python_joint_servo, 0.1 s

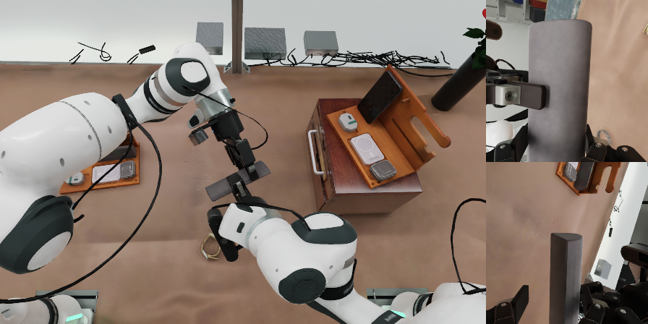R joints -10 -30 75 -139 -31 165 -19, 296 4 310, 71 29 -64, 55 35 76, 65. L joints -53 32 19 -85 -63 82 -144, 327 -33 315, -76 -42 -50, 44 24 -87, 65. Camera 14 7 1021, 45 -3 -89, -1 -100 2
right.servo_j([-0.183, -0.524, 1.309, -2.423, -0.536, 2.882, -0.336])
right.gripper.move(0.065)
left.servo_j([-0.923, 0.557, 0.336, -1.478, -1.107, 1.425, -2.512])
left.gripper.move(0.065)

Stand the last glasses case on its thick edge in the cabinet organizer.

right.servo_j([-0.188, -0.483, 1.312, -2.390, -0.534, 2.879, -0.348])
right.gripper.move(0.025)
left.gripper.move(0.025)
